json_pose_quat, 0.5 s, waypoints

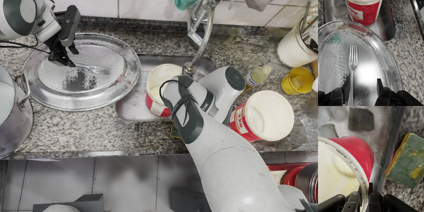R 406 -90 196, 3 23 -97, -98 -18 -7, 13. L 550 275 284, -20 -35 -91, -97 17 15, 50. Camera 181 123 1084, 24 -16 -96, -4 -99 16
{"right": {"position": [0.406, -0.090, 0.196], "rotation": [0.098, -0.766, 0.633, 0.060], "gripper": 0.013}, "left": {"position": [0.550, 0.275, 0.284], "rotation": [0.195, 0.641, -0.739, 0.071], "gripper": 0.050}}

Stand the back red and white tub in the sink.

{"right": {"position": [0.397, -0.063, 0.166], "rotation": [0.119, -0.744, 0.658, 0.014], "gripper": 0.000}, "left": {"position": [0.550, 0.274, 0.284]}}
